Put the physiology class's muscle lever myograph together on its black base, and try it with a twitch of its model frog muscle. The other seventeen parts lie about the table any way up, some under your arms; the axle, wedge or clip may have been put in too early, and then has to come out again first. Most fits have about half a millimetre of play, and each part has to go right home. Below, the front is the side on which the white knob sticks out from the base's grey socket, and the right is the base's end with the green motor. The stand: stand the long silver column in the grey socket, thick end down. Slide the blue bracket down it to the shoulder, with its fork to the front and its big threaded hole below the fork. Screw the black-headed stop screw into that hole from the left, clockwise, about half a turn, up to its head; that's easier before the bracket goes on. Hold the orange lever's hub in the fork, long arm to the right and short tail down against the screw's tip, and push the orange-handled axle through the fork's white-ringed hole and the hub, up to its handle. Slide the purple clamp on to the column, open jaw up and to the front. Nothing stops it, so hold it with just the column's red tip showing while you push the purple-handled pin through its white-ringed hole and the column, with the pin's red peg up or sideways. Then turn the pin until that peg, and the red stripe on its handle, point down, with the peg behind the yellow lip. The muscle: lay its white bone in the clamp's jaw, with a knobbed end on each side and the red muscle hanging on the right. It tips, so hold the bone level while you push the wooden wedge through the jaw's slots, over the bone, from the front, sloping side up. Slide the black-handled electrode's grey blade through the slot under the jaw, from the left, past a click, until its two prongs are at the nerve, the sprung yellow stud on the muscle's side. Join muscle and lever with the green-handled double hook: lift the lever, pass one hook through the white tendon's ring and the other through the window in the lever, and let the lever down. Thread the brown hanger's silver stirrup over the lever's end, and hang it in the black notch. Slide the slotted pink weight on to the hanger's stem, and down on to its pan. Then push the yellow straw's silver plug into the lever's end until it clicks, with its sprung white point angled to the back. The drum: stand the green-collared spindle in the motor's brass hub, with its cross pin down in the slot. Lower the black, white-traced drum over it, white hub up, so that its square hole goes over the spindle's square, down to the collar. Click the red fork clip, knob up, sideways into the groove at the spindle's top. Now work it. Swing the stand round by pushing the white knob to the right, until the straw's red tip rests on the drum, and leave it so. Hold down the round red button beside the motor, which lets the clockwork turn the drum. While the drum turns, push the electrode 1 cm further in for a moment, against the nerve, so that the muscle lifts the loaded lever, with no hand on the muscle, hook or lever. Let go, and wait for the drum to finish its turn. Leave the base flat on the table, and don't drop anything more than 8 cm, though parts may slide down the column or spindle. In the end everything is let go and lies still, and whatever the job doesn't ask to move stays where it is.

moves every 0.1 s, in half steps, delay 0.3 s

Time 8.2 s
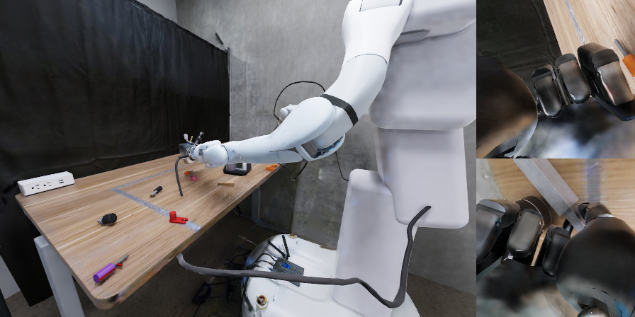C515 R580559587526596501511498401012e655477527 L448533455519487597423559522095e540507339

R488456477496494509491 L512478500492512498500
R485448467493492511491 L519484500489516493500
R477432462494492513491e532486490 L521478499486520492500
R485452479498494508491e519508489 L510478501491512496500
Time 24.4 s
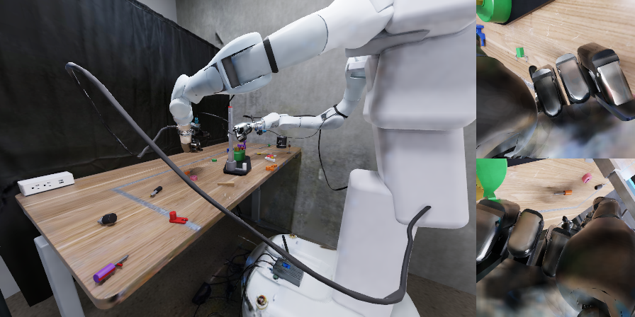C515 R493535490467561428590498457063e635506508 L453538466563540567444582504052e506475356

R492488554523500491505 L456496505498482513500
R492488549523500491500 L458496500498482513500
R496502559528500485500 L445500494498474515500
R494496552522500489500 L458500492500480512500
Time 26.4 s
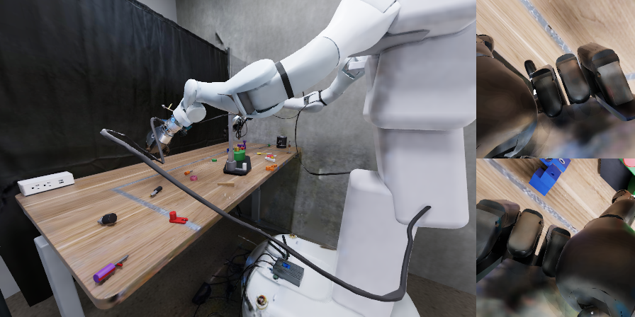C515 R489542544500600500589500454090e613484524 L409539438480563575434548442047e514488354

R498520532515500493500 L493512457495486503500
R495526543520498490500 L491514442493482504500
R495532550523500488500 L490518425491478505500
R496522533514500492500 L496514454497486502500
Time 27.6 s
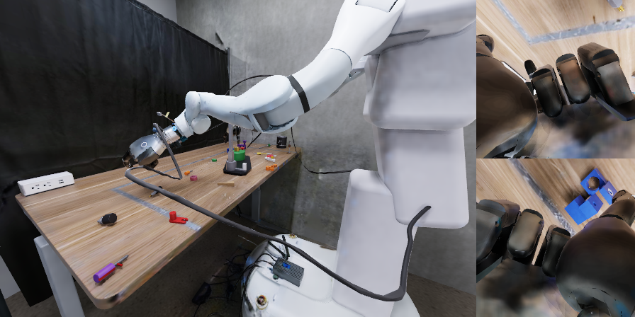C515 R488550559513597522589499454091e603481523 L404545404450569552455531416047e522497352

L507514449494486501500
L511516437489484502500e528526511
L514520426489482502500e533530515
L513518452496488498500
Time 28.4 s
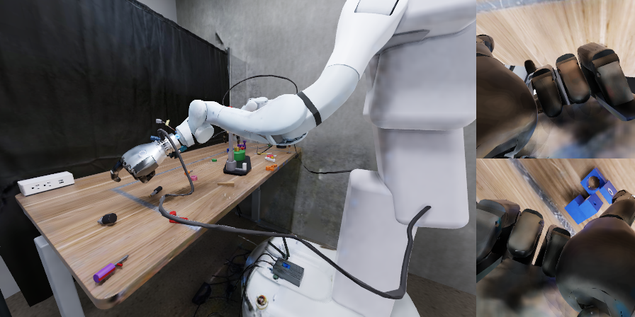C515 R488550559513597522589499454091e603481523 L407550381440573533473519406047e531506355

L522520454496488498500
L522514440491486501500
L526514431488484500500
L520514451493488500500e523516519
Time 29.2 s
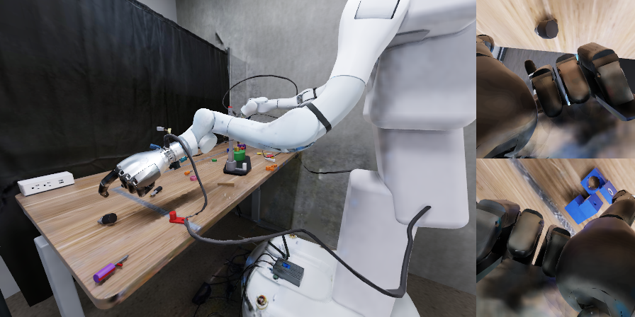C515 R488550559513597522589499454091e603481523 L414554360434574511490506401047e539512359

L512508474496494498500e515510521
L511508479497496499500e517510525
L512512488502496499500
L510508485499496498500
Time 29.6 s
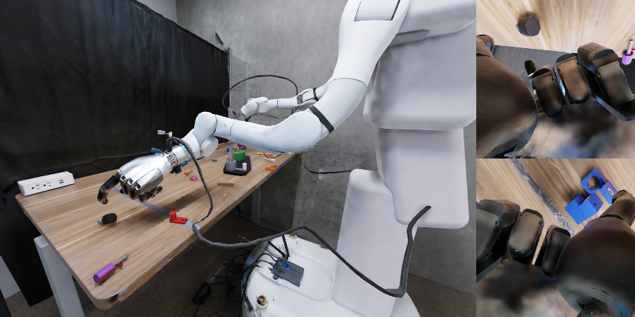C515 R488550559513597522589499454091e603481523 L417555354434575504495501400046e541513361

L509504483497496499500
L508504481496496500500e510506520
L506506487e513506525
L506514499
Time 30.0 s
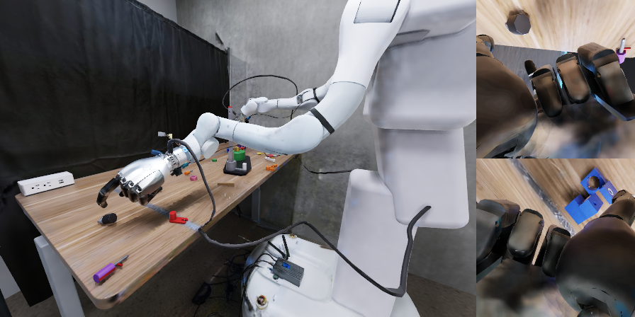C515 R488550559513597522589499454091e603481523 L418556352434575503497501400046e543514364

L503506498
hold
hold
hold
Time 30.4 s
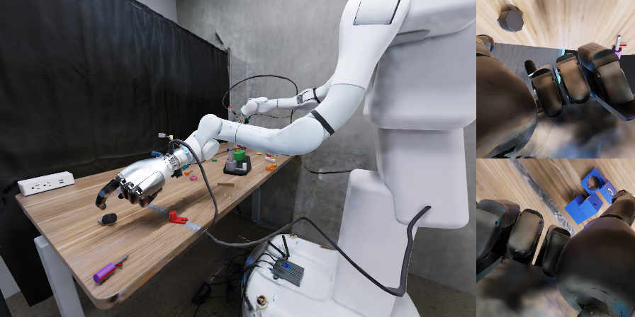C515 R488550559513597522589499454091e603482522 L419556350434575501498500400046e545515366

hold
R499518503 L500520500500498500500
R498538504499498503500 L497538499501496502500
R501548506 L495544499
R506546506 L493538497e498498532
R505534504 L495530499500498500500e499496533
R504520502 L499524503
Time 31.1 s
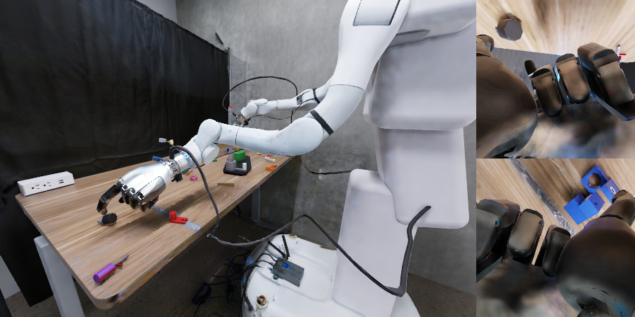C515 R487556559511597522589500455091e603482522 L418562350433574501500501400046e545515369

R504518502 L495514496
R502516503 L491508496
R504518502 L490510499
R504518502 L492510498e493494520
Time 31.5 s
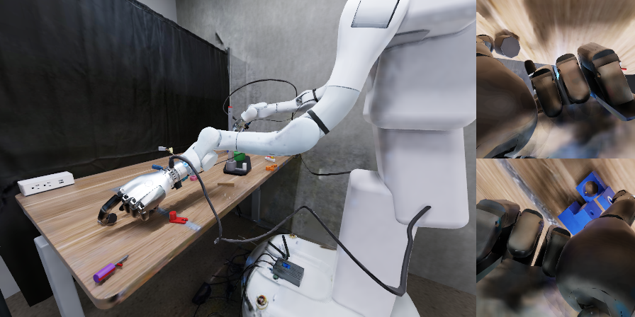C515 R488560560511597522589500455091e602484520 L417566350433574500500501400046e544514373

R504520502 L492512498e495494522
R504520500 L494518501
R504514500 L496510498
R503508501
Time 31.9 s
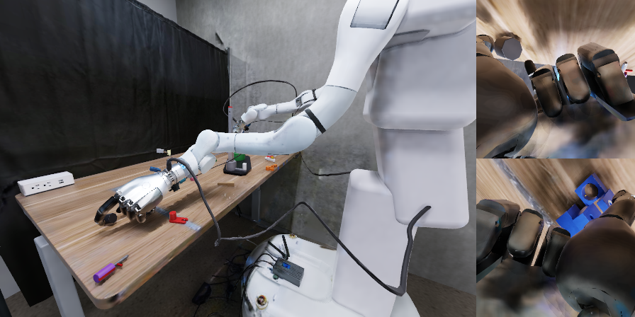C515 R488563561511597522589500455091e601484520 L415568350433574500500500400046e542513374

hold
hold
hold
R500500500501500502460 L499500498501500502460
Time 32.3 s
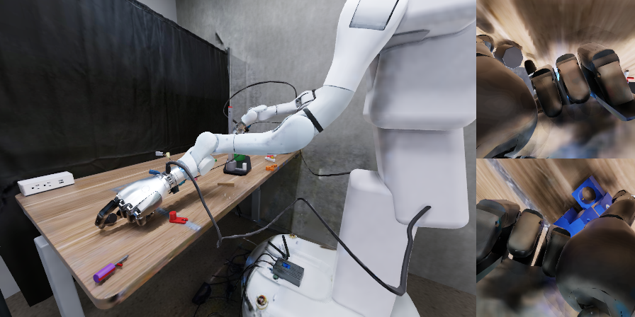C515 R488565561511597522589500455091e601484519 L415570350433574500500501400046e542513376

R500500500501500502460 L499500498501500502460
R502500499500500500460 L502502499500500500481
R503500501500500500460 L502502499500500500482
R501500502500500500460 L500502500500500500482
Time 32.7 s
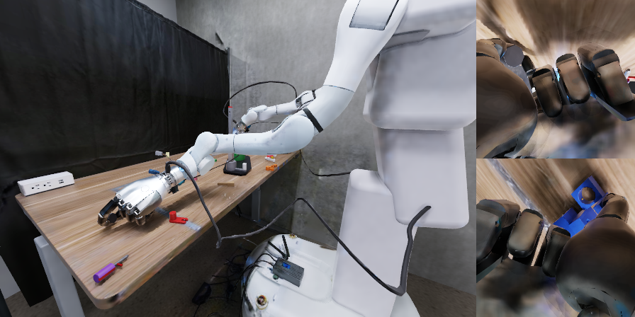C515 R488565561511597522589500455070e601485519 L415569350433574500500501400021e542513375

R500500500500500500460
hold
hold
hold
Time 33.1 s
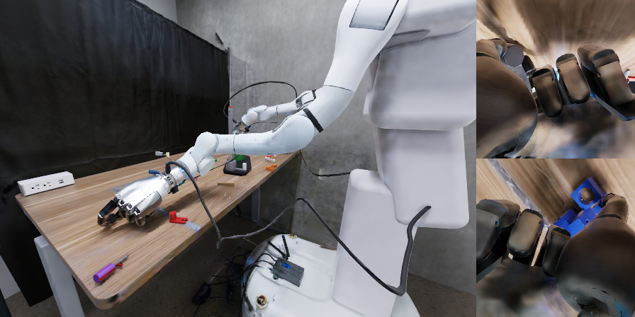C515 R488565561511597522589500455070e603484520 L415569350433574500501501400021e542513375

hold
R503456493498498504490 L495460515503502501490
R504410488497496507490 L489418528504504500490
R501400483496492516490 L473412549506508506490
R500418469495488522490 L465434558507510508490
R512438465493488520490 L469458565509512504490
R508458474497490514490 L477470544507508503490
R506456475497490514490 L477468544506508506490
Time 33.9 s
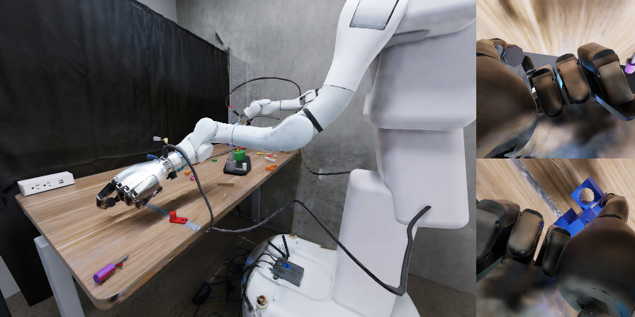C515 R490549558502598519591507459070e611483525 L412558357432574506496505400021e541512376

R509450469494488517490 L474468553508510505490
R511438468495488522490 L467458566509512504490
R507456480497492514490 L476466545505508504490
R507460477497492514490 L477468544505508504490
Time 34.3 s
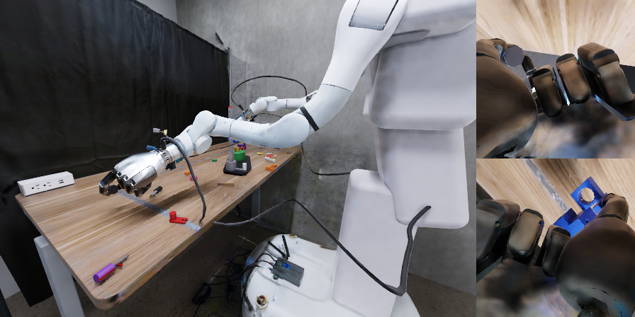C515 R492538551488598515593517466070e622482528 L407552369432572516489511401021e539511378

R508450470495488519490 L475468552509510504490
R513440467496488521490 L468460563510512505490e485484525
R508460479497492514490 L478468541505508504490e491488524
R509448469494488517490 L479462559508510502490
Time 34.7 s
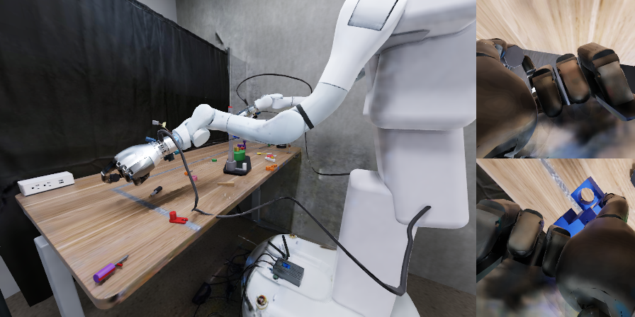C515 R493530547477597511592525471070e630481529 L403548377432570523484516403021e537509380

R516428457492484526490 L475450578511514503490
R520412451492482533490 L469428600513518506490
R520416448491480531490 L472424601511520507490
R522422447491480531490 L475426599510520505490
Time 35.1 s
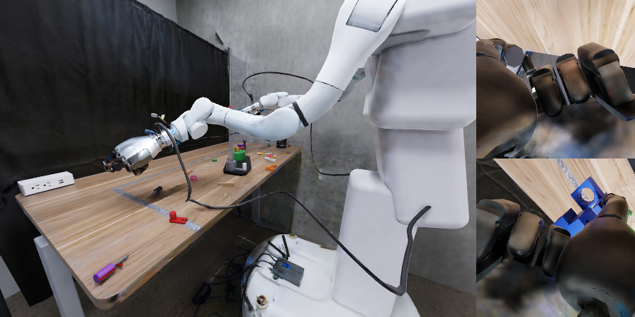C515 R496519541463593505590537477070e639479530 L398541389433567532476521405021e534506383

R521422450491480531490 L476426601510520505490
R521426450491480531490 L479424601510520505490
R521428450491482531490 L481426600510520505490
R521430450491482531490 L489426598510520505490
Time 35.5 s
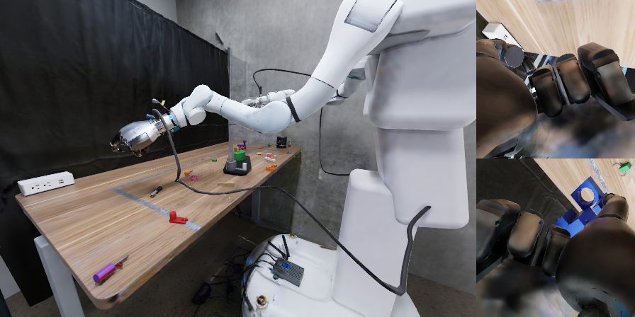C515 R499503530443582492582556486070e649474530 L393528409437562546463528412021e529502387

R520432448491480531490e513524487 L495424596509520504490
R520434451491480531490e507534484 L499422596508522505490
R520434455491482531490 L500418598508522505490
R520434455491482531490 L504420596508522505490
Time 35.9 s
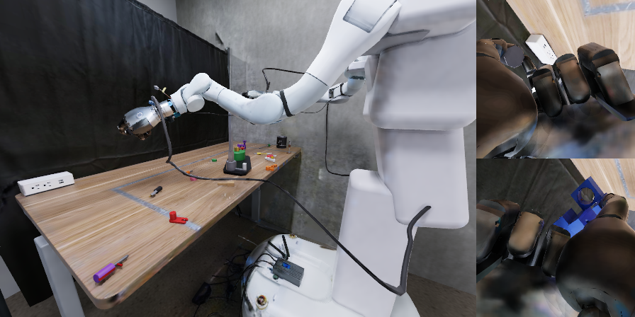C515 R503488519428566478569572493070e653474529 L391515428443557559450533420021e525496390

R518438452491482531490 L505420597508522505490
R516450460492484526490 L509432581505518504490e488474523
R513458467493486523490 L512442567505516504490e493478520
R512462469493488520490 L515450561504516502490
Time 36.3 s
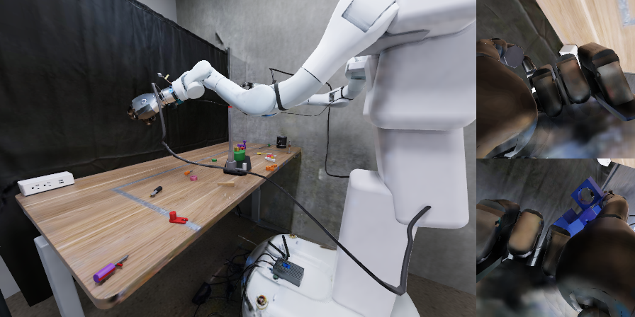C515 R507475510419547464552585495070e653479527 L392501447452552570438536431021e521491393

R507478480496492512490 L509464539501510502490
R508476479497492514490 L510460540502510503490
R510470473494490517490 L515458549502512503490
R513464467493488520490 L517450560502516503490
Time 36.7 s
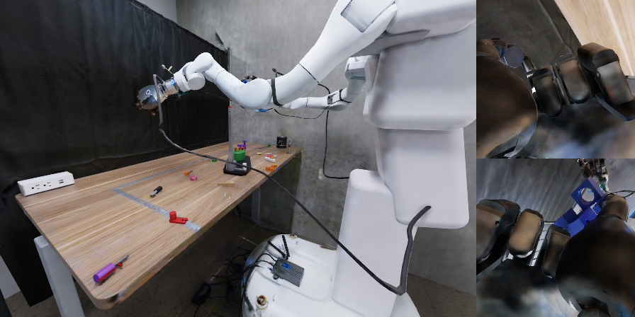C515 R510468504417535456541591495070e650484525 L394491458458550576431537438021e519487396

R507478480497492514490 L510460540501510502490
R507478480497492514490 L511464538501510502490
R510472473494490517490 L519462547503514501490
R513466467493488520490 L523450558502516503490
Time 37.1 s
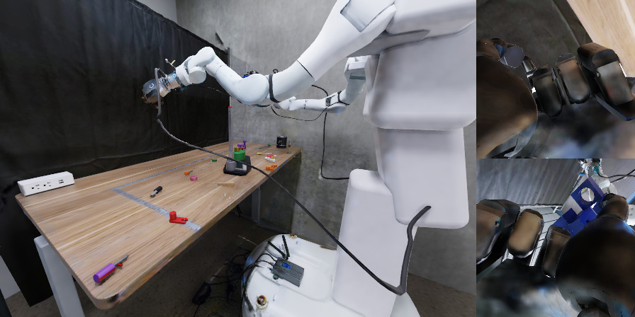C515 R512463499417524449530595495070e647487524 L397484467464548580426537444021e517483398

R507478477496492512490 L514462538502510503490e500484519
R507478480497492514490e475526485 L518464538501512502490e501484518
R510474473494488517490e464534479 L528464546500514500490
R512468469492488521490 L529450552499516503490
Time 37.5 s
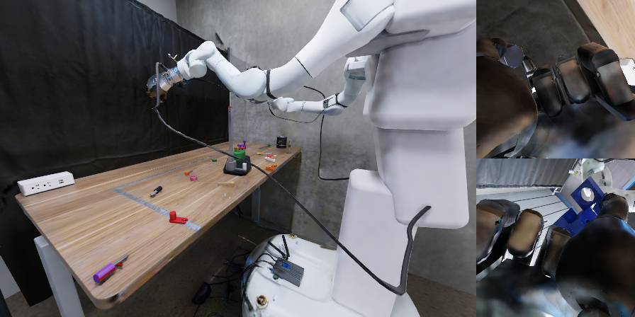C515 R513458494419513443520598493070e643491522 L401477476471547583421537452021e516479399

R508476481495492515490 L521464539499512503490
R508480479497492514490 L522468536501512502490
R510476473496490516490 L527464542500514500490
R513472467493486520490e452536466 L535452554499516503490
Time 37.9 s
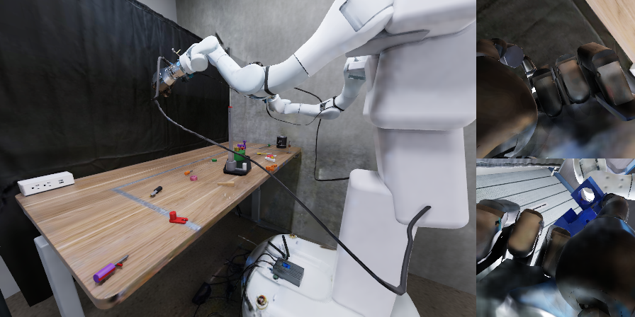C515 R515453488422501437509599490070e637496519 L406470485479546586416537460021e515476402

R508482479497490514490e458536462 L523464535499510503490
R498480478496494512490 L528470535498512501490
R495474468496496512490 L539468542497516499490
R493474450495492515490 L546456549497520502490
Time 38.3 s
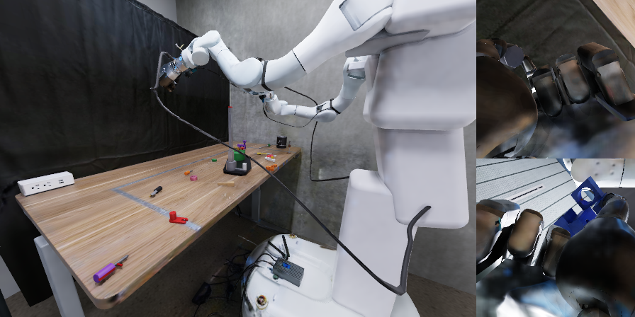C515 R517449482428491432499599488070e630500515 L411464493487546588413537467021e513472403

R497482467497494511490e462524464 L530468531497512502490
R499492487e473522467 L532472530497512502490e501482513
R500494504 L540470536496516500490e501478513
R500496504 L552460548497520499490
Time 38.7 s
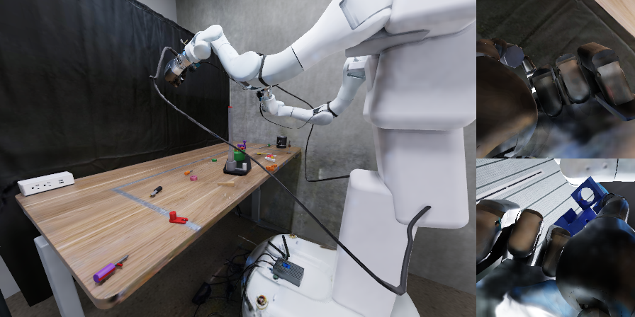C515 R516445475431484429492599485070e624504510 L418458501497548588410537476021e512467404

L532468530498512501490
Re487514478 L540474527496514500490
Re484516473 L554478531493520500490
R500498504 L561468536491522501490
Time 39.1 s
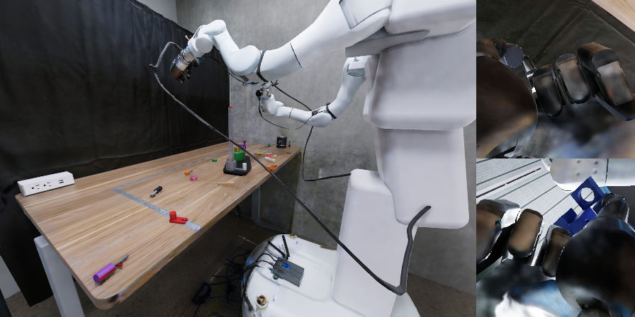C515 R516445475431483429492598485070e621506506 L426453507506550587409537485021e512463406

R500500504 L537476522494514501490
L543480516493514500490
Re487512478 L556486515489518497490
Re486512476 L569478522487522498490
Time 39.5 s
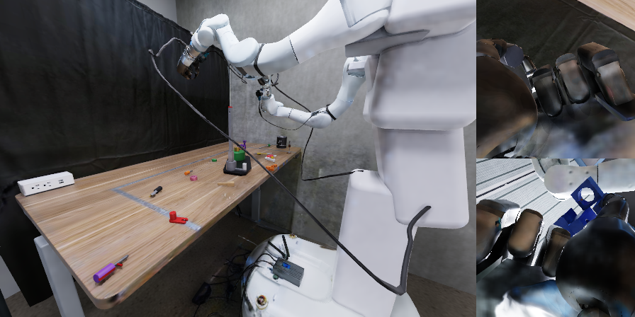C515 R516445476431483429491598485070e620508504 L436449513517553583408538495021e510457406

L571480513485522498490e497464507
L571488502483522494490e498462504
L561492501485518495490
L556496488483516494490
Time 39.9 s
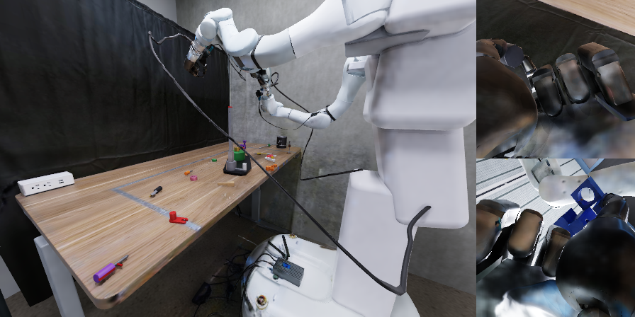C515 R516445476431483429491598485070e618509502 L448447516531560574409541504021e509451406

L562502475479518492490
L551500476483514494490
Re493506488 L544500469481510492490
Re493506488 L549504457478512487490e483446468
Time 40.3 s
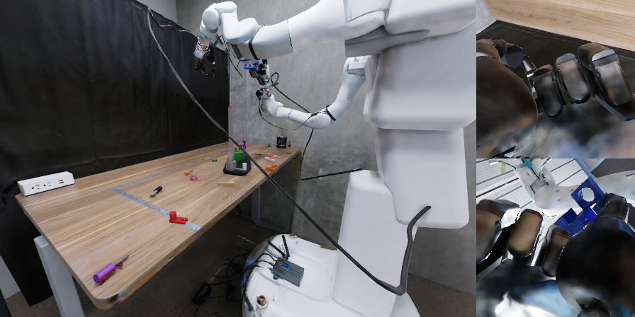C515 R516445476431483429491598485070e618509501 L462447513545565561413549511021e508444405

L542500454479510489490e483444464
L528500446480504491490
L537500441481504488490
L535500437482504485490
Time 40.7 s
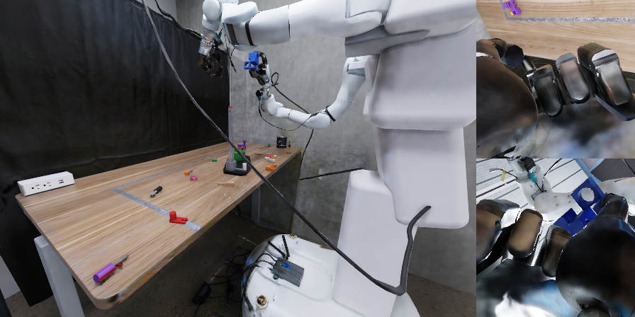C515 R516445476431483429491598485070e617509500 L471447506555568549419558511021e505435400

L516498460488500496490
L512496458489498493490
L525494445486500485490
L520486432486496485490
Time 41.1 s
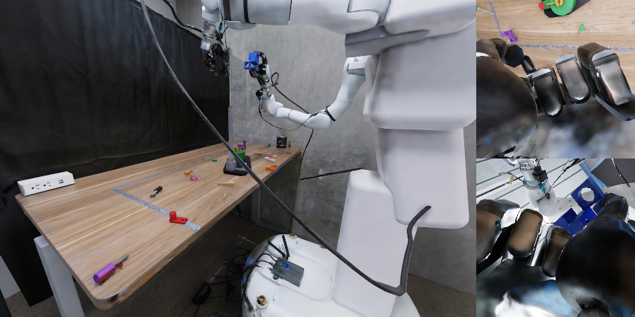C515 R516445476431483429491598485070e617509500 L478447495563567540425566506021e503425392

L513492455490496492490
L515492456492496491490
L525486445491496482490
L523478433491494482490
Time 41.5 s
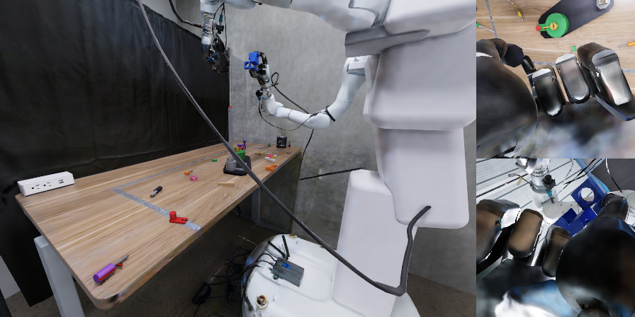C515 R516445476431483429491598485070e617510500 L482445485569562536433575500021e503416384

L511486456494496490490
L508484458494494490490
L520480455497494483490
L513474452498492485490
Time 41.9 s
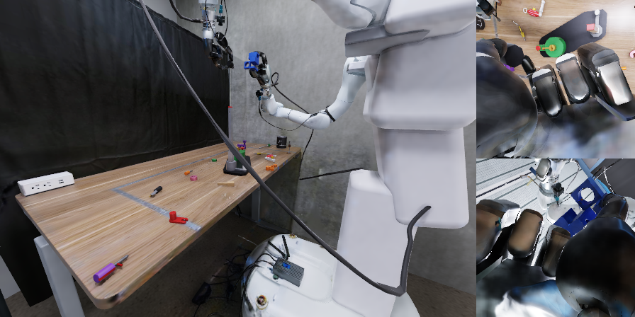C515 R516445476431483429491598485070e617510500 L488442475576554536443582495021e504408377

L509482460497492490490
L507494477497496495490
L505494485497496495490
L513492490499498491490
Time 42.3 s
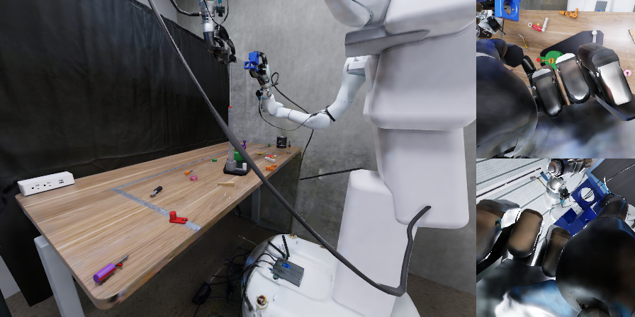C515 R516445476431483429491598485070e617510500 L493437467581544538455589493021e507402371

L513490490500496493490
L511492491500496496490e513478487
L503494489498496497490
L504494491
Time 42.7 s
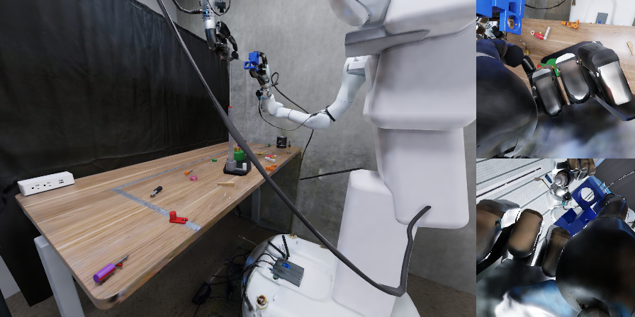C515 R516445476431483429491598485070e617510500 L496436465583540539460591492021e509398368

L509494492500498496490
L512492493501498495490
L503498493
L498502497e511484498
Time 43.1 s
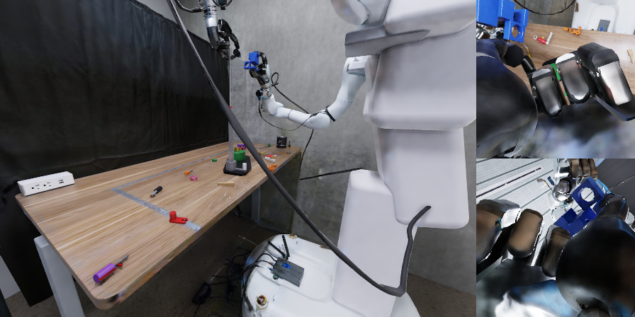C515 R516445476431483429491598485070e617510500 L497434463583537541463593491021e510396367

Le510486501
L493504497
L496504498
hold
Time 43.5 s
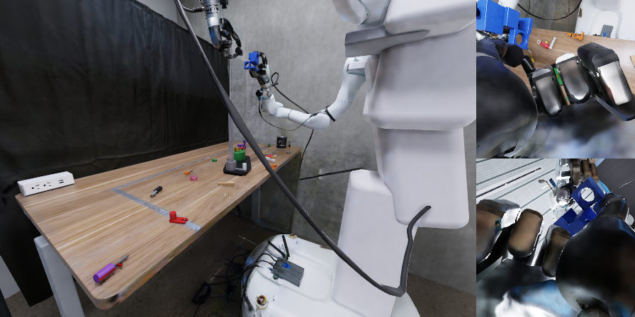C515 R516445476431483429491598485070e617510500 L498433463584535541465593491021e511394365

hold
hold
L505514492
L511526484502500499490
